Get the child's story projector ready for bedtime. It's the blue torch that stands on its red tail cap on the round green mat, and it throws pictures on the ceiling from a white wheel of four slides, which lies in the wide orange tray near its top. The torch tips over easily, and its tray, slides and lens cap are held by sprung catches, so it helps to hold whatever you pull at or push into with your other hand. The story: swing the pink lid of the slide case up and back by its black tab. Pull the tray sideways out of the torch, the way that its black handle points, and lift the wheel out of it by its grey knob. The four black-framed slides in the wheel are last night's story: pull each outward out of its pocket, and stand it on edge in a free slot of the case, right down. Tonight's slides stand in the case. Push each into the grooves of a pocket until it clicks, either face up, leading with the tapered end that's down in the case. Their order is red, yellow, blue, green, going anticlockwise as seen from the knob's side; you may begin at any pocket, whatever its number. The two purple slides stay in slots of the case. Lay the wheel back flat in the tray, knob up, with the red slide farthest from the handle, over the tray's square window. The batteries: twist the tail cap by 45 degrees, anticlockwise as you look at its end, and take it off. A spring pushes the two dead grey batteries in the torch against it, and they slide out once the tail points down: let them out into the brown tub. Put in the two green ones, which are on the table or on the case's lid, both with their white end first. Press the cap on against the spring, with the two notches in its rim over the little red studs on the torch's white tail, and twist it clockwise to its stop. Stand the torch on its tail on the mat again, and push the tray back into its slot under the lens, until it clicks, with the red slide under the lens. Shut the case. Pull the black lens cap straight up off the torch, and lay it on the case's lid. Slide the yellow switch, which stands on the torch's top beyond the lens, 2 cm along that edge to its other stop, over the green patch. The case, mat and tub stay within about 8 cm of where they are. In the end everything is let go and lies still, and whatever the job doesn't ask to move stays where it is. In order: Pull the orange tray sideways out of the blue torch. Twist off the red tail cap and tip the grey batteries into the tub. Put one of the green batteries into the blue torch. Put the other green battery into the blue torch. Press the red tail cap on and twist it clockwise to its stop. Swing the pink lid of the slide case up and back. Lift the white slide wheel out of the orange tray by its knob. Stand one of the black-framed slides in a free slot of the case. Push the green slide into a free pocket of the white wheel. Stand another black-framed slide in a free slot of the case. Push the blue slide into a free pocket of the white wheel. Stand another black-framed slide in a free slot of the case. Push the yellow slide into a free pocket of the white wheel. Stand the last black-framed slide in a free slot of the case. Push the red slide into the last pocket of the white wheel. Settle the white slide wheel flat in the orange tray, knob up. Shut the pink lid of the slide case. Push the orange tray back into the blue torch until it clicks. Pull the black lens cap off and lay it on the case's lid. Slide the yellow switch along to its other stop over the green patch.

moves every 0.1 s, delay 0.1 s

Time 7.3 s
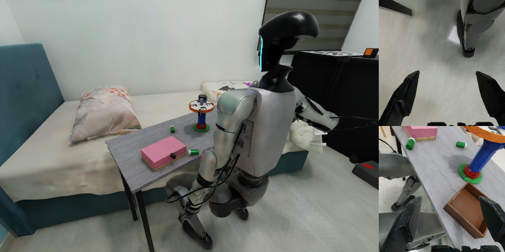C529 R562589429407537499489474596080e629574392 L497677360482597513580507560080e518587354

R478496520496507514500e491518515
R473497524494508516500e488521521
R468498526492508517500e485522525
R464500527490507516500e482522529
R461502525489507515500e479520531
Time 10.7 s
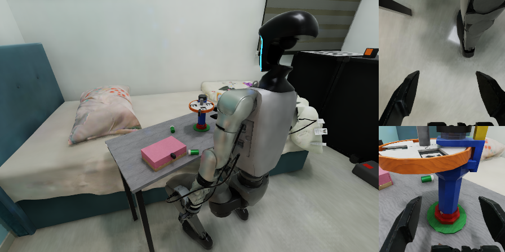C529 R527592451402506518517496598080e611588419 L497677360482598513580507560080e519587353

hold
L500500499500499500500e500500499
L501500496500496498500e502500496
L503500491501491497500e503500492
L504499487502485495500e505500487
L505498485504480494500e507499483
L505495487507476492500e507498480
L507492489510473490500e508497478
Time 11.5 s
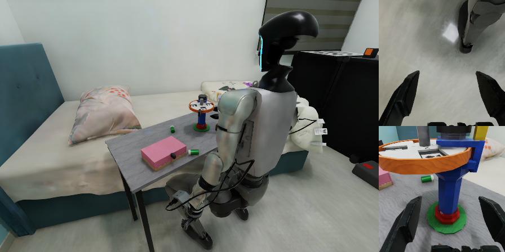C529 R527592451402506518517496598080e611588419 L500676353487598512564499576080e522587348

L508488493513471489500e511496475
L507483497517470489500e513494474
L503476503520470489500e514492473
L500467509524471489500e515490473
L496458514528472490500e517487472
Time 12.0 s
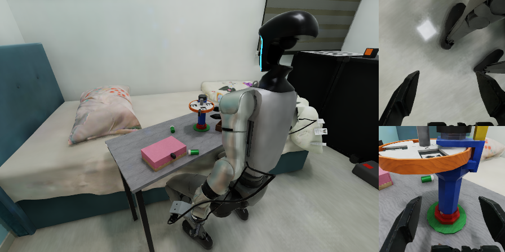C529 R527592451402506518517496598080e611588419 L506669350497595531524471593080e528584337

L494449519531475491500e517485473
L492439523534478493500e517483474
L492429526535483494500e518481475
L493421528536487495500e517479477
L496415528536491495500e516479479
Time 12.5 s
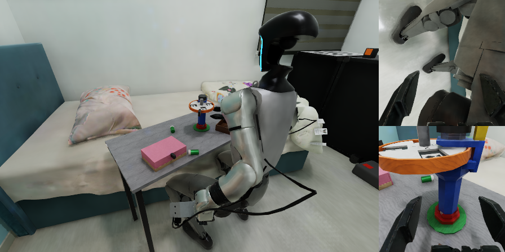C529 R527592451402506518517496598080e611588419 L506644358494572569491431572080e536576326

L500413526536495495500e515478482
L505412523534498496500e514478484
L509416519531501496500e513479486
L512421516528503496500e512480488
L513430513524504497500e509483491
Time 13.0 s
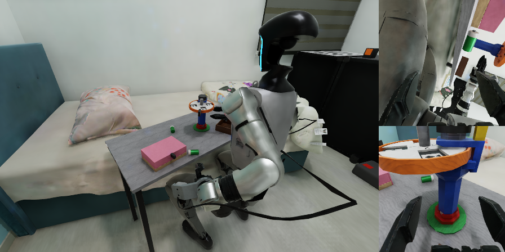C529 R527592451402506518517496598080e611588419 L510610367497534594481407532080e542568319

L512441509520504497500e508485492
L510454506515504498500e506488494
L506470503509503499500e503492496
L502483501505501500500e502495498
L499491499
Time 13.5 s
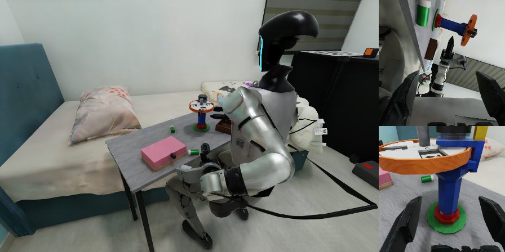C529 R527592451402506518517496598080e611588419 L515594370503514599478404515080e545563316

L498495498
L498496498
L498496498
L498496498
L498496498
L498497498
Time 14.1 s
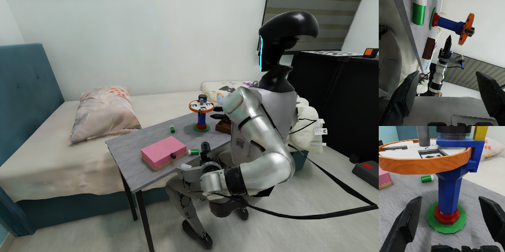C529 R527592451402506518517496598080e611588419 L515593370503513599477403513080e544563316

L498497497
L498497497
L498497498
L498498498
L498498498
L498497498
L498498500499501503500e499498499
L499498507499506506500e492501499
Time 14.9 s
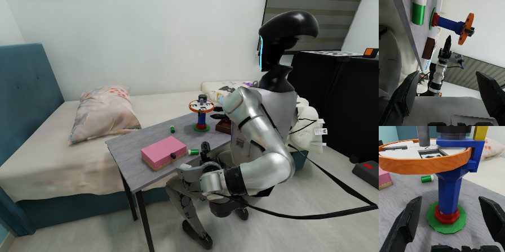C529 R527592451402506518517496598080e611588419 L515594370503513599478404514080e542564316

L499499518498514511500e481505499
L501500529498521516500e470509500
L502499536498526521500e461510503
L503498541498529526500e453509506
L503496544498531532500e447506511
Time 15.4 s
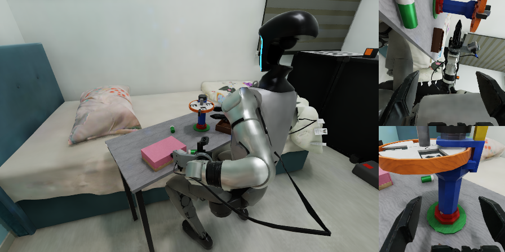C529 R527592451402506518517496598080e611588419 L516595383532522592508402520080e530566318

L503493544499530537500e444501516
L502490543500528541500e444495521
L500487541502526543500e445488524
L497483540504523544500e447481527
L495480536505519544500e454475528
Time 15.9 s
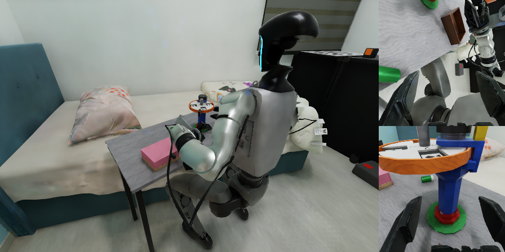C529 R527592451402506518517496598080e611588419 L515592401547551573571429504080e506564326

L494477532507514542500e462470526
L493474528508511540500e470467523
L491473524509507536500e477466520
L492473520509505531500e483469516
L492476515508503525500e489473512
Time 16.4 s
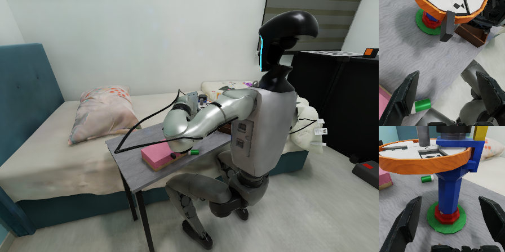C529 R527592451402506518517496598080e611588419 L511583413523567571597482485080e491552336

L494479512507502519500e493479509
L495484508506500513500e496486505
L498489506504500506500e498493503
L499492504503500503500
L498493504503500502500
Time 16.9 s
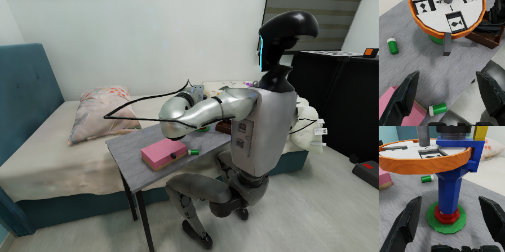C529 R527592451402506518517496598080e611588419 L510579415514567573598499482080e489545339

L497493504503500502500
L498493504503500502500
L498493504503500502500
L498493504503500502500
L498492504503500502500
L498492504503500502500
L498492504503500502500
L498492504503500502500
L498492504503500502500
L498493503503500502500
L498494503503500502500
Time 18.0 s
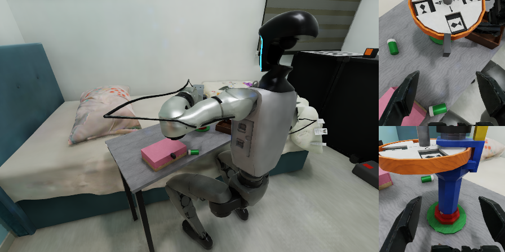C529 R527592451402506518517496598080e611588419 L510579415514566573598499482080e489545339

L498494503
L498494503
L498494503
L498495503
L498495503
L498495503
L498495503
L498495503
L498495502
L498495502
L498495502
L498496502
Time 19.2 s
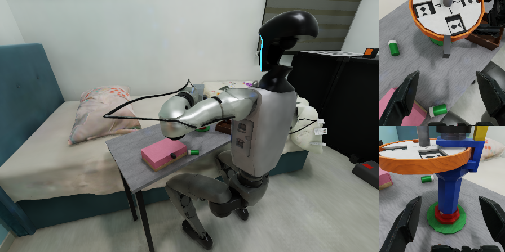C529 R527592451402506518517496598080e611588419 L510578415513566574598500483080e489545339

L498496502
L498497502
L498497502
L498497502
L498497502
L498497502
L498497502
L498497502
L499497502
L499497501
L499498501
hold
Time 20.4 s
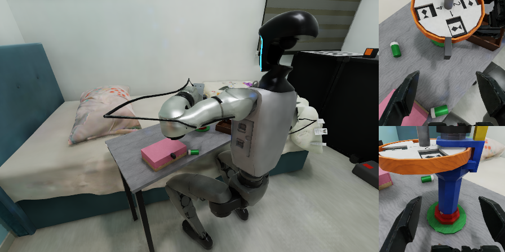C529 R527592451402506518517496598080e610588420 L510577416513565575598501483080e489545339

hold
hold
R491503504499501500500e491504503
R470507511498502501500e471510510
R449511512e452513515
R451514507498500497500e455509514
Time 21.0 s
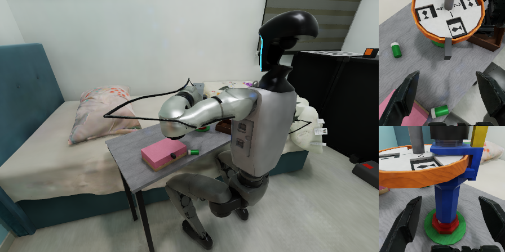C529 R518591455402502519519498598080e605590422 L510577416513565575598501482080e489545339

R472514500499499495500e476503507
R491511498499500496500
R498505498
R498502499
R498502498
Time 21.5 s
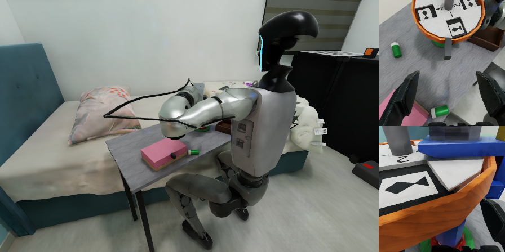C529 R511594455402506519519498598080e596591424 L510577416513565575598501482080e489545339

R498501498
R498500497
R498500497
R498500497
R498500497
R498500497
R499500498
hold
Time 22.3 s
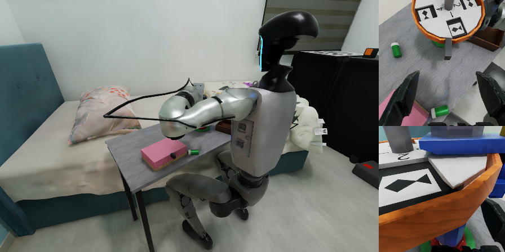C529 R511594455402506519519498598080e596592424 L510577416513565575598501482080e489545339

hold
R500500500500499500460
R500500500500499500460
R500500500500500500460
R500499501500500500460
